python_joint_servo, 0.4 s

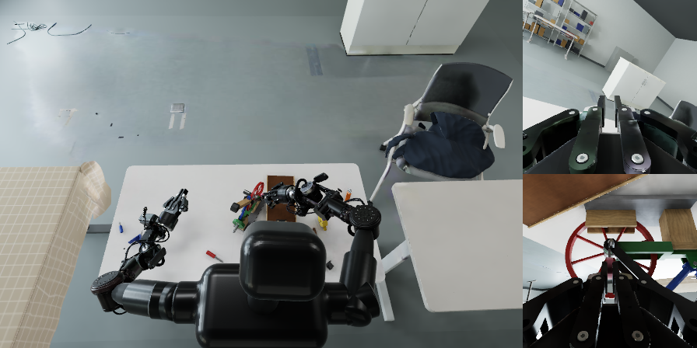R joints 76 -16 -4 59 79 -20 -20, 482 -17 137, 33 62 -71, -88 47 0, 8. L joints -14 44 -38 -72 78 31 -29, 470 328 179, 95 -32 1, -28 -82 49, 13. Camera -134 13 1267, 54 -1 -84, 1 -100 2
right.servo_j([1.319, -0.287, -0.072, 1.024, 1.373, -0.353, -0.348])
right.gripper.move(0.008)
left.servo_j([-0.244, 0.773, -0.666, -1.255, 1.358, 0.536, -0.500])
left.gripper.move(0.013)

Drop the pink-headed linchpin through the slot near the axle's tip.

right.servo_j([1.321, -0.284, -0.074, 1.021, 1.371, -0.355, -0.353])
right.gripper.move(0.000)
left.servo_j([-0.237, 0.758, -0.669, -1.225, 1.347, 0.536, -0.515])
